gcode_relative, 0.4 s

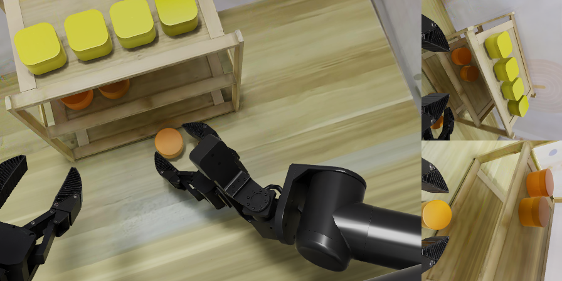R 368 15 73, 74 36 -57, 44 -90 0, 62. L 337 183 318, 67 -46 -58, -57 -82 0, 60. Camera 160 28 979, 20 -8 -98, -37 -93 0

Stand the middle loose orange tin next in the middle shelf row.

T1 G91 G1 X2.0 Y0.8 Z-5.3 A0.0 B0.0 C0.0 S61.2
T2 G91 G1 X0.6 Y0.0 Z-0.6 A0.0 B0.0 C0.0 S59.3
